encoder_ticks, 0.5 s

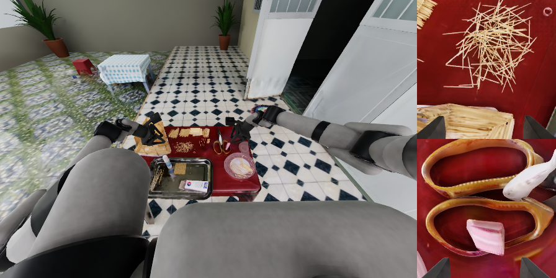R joints -42 37 -50 -87 5 23 -60, 545 -76 71, 1 51 -86, 100 -3 -1, 38. L joints 3 54 11 -113 8 26 -73, 521 286 106, 29 -60 -75, -90 -43 0, 44. Torso joints 346. Base. Camera 65 61 580, 69 -1 -72, -1 -100 0
1570,2468,1476,1056,2108,2306,1371,38,2083,2667,2171,761,2137,2344,1217,44,346,0,0,2048

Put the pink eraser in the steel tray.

1580,2461,1481,1059,2106,2316,1392,39,2083,2667,2171,761,2137,2344,1217,45,346,0,0,2048
